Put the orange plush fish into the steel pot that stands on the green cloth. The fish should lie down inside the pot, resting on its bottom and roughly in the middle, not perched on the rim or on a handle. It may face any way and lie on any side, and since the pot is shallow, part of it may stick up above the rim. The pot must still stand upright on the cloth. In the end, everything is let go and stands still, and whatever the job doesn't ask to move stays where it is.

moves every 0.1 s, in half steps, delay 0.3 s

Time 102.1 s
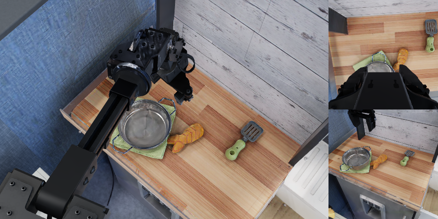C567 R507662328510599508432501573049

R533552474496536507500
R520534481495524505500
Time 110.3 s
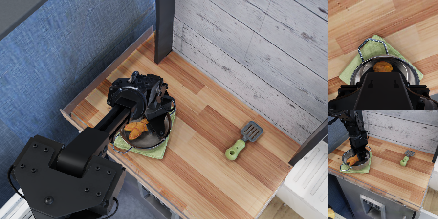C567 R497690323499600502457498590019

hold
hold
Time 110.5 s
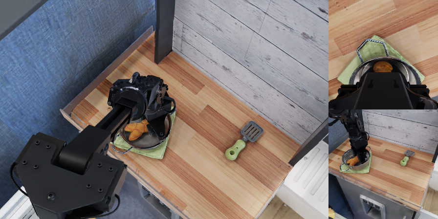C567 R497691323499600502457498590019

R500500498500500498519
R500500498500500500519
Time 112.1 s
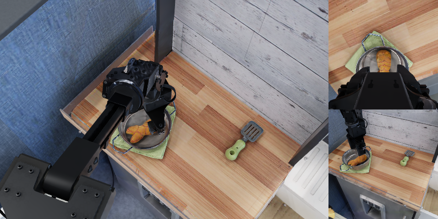C567 R497676322499600498458501591045

R500494500
R500494500
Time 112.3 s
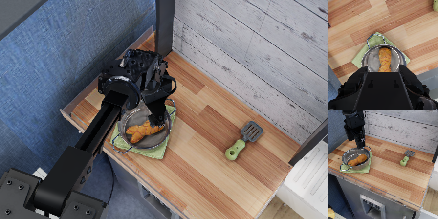C567 R497671323500600500458500591048

R500494500
R500494498
R500494500
hold
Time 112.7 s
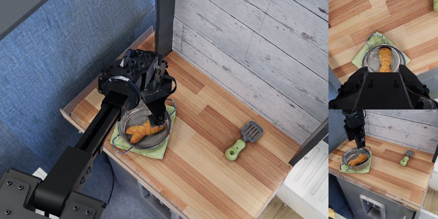C567 R497671323500600500458500591048

hold
hold
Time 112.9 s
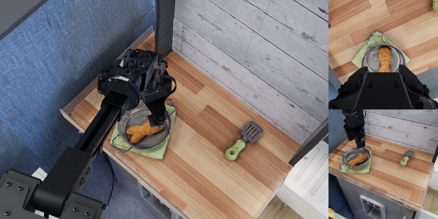C567 R497671323500600500458500591048

hold
hold
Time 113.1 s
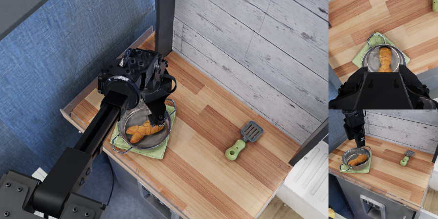C567 R497670323500600501458499591048

hold
hold
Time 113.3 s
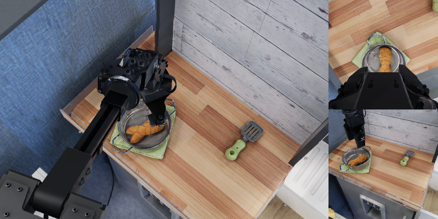C567 R497670323500600501458499591048

hold
hold
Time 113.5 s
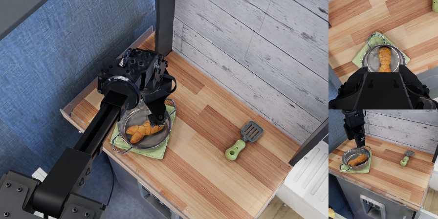C567 R497670323500600501458499591048

hold
hold
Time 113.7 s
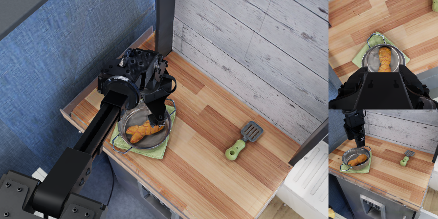C567 R497670323500600501458499591048

hold
hold
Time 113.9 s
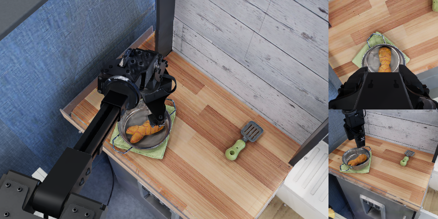C567 R497670323500600501458500591048

hold
hold
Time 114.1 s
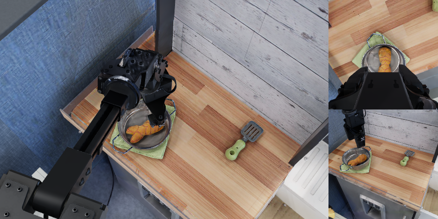C567 R497670323500600501458500591048

done
